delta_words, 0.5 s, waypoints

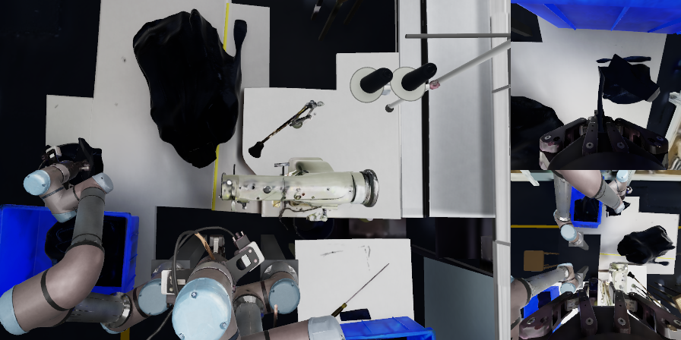R -63 743 -175, 0 100 0, 1 0 100, 44. L -689 1374 88, 1 95 30, -100 0 3, 7. Camera 1485, 2 100 4, 100 -2 0

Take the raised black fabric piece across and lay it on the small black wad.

R right 0 L left 14 down 14 near 13 ccw 2 close 6
